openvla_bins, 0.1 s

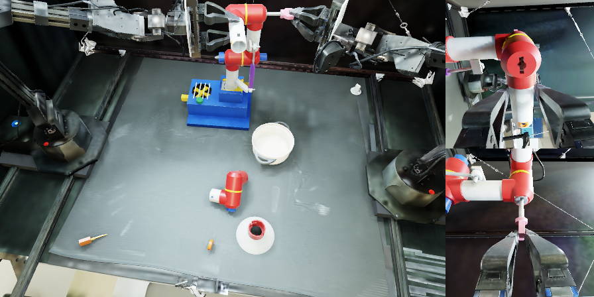R 165 -310 724, -87 -42 25, 0 -51 -86, 7. L 27 -271 698, 100 -3 1, 0 -54 -84, 33. Camera 777, -2 -54 -84

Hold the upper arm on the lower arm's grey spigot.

127 128 128 128 128 128 0 128 128 128 128 128 128 0
